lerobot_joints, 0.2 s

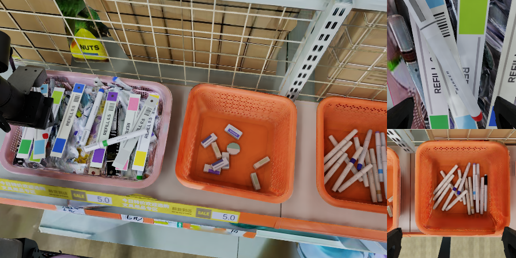R joints -13 74 90 -79 -7 -12, 272 -353 298, 46 1 -89, 1 -100 -1, 90. L joints 12 93 72 -64 2 12, 299 370 124, 8 -1 -100, -1 -100 1, 71. Camera 53 -14 803, 37 5 -93, 13 -99 0
{"right_j1.pos": -13.0, "right_j2.pos": 74.2, "right_j3.pos": 90.2, "right_j4.pos": -79.4, "right_j5.pos": -6.7, "right_j6.pos": -12.1, "right_grip.pos": 100, "left_j1.pos": 12.2, "left_j2.pos": 93.3, "left_j3.pos": 72.2, "left_j4.pos": -64.4, "left_j5.pos": 1.6, "left_j6.pos": 12.5, "left_grip.pos": 79}

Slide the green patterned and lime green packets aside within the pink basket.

{"right_j1.pos": -13.0, "right_j2.pos": 74.2, "right_j3.pos": 90.2, "right_j4.pos": -79.4, "right_j5.pos": -6.7, "right_j6.pos": -12.1, "right_grip.pos": 100, "left_j1.pos": 12.3, "left_j2.pos": 94.5, "left_j3.pos": 72.1, "left_j4.pos": -64.4, "left_j5.pos": 1.7, "left_j6.pos": 12.6, "left_grip.pos": 80}
